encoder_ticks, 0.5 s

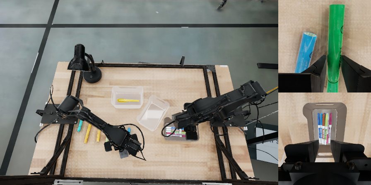R joints 20 87 77 -80 0 23, -92 -217 167, 0 0 -100, -100 4 0, 24. L joints -26 119 83 -53 0 46, -171 120 16, 1 1 -100, -29 96 0, 17. Camera -321 27 1023, 43 0 -90, 2 -100 1
2278,3035,2927,1139,2045,2304,24,1749,3401,2987,1442,2048,2571,17

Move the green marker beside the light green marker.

2278,3035,2927,1139,2045,2304,24,1750,3380,3004,1405,2047,2581,0
